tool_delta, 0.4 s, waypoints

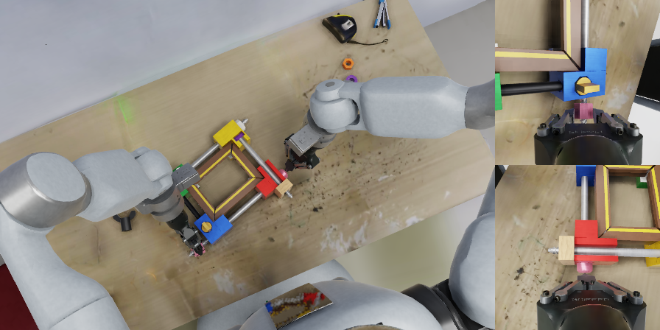R 99 1209 258, -26 94 -23, -66 0 75, 0. L -121 1214 67, 26 86 -43, 58 -50 -64, 30. Camera 1239, 0 98 22, 100 0 0

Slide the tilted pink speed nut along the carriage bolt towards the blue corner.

R500500500500500500500 L512499498500500500493
